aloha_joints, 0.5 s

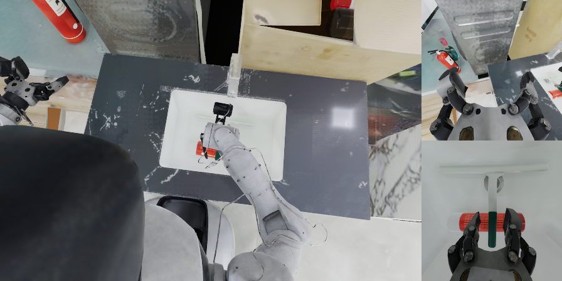R joints -59 -63 45 -95 -60 47 79, 410 -158 74, 28 -2 -96, -6 -100 0, 53. L joints 84 -85 -123 -128 51 -31 -62, 455 351 411, 94 -24 -24, -24 -97 1, 120. Camera 147 -145 1051, 24 3 -97, 12 -99 0
[1.459, -1.478, -2.155, -2.235, 0.885, -0.545, -1.085, 1.00, -1.038, -1.091, 0.780, -1.666, -1.049, 0.816, 1.376, 0.44]

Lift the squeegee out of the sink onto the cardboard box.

[1.459, -1.478, -2.155, -2.235, 0.885, -0.545, -1.085, 1.00, -1.028, -1.133, 0.795, -1.566, -1.026, 0.769, 1.313, 0.43]
